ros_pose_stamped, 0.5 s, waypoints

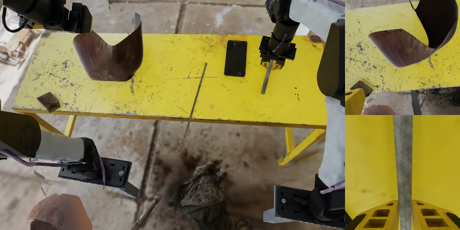R 417 -180 25, -4 -1 -100, -19 -98 2, 12. L 275 355 294, 44 1 -90, 0 -100 -1, 94. Camera -108 -14 699, 41 16 -90, 18 -98 -9
right_pose: {position: {x: 0.4169, y: -0.1803, z: 0.0250}, orientation: {x: 0.995, y: -0.097, z: -0.020, w: 0.006}}
right_gripper: {position: 0.0119}
left_pose: {position: {x: 0.2751, y: 0.3546, z: 0.2940}, orientation: {x: -0.974, y: 0.001, z: -0.225, w: 0.003}}
left_gripper: {position: 0.0944}

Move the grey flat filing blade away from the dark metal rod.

right_pose: {position: {x: 0.4180, y: -0.1809, z: 0.0133}, orientation: {x: 0.996, y: -0.092, z: -0.008, w: 0.003}}
right_gripper: {position: 0.0000}
left_pose: {position: {x: 0.2750, y: 0.3545, z: 0.2941}, orientation: {x: -0.974, y: 0.001, z: -0.225, w: 0.003}}
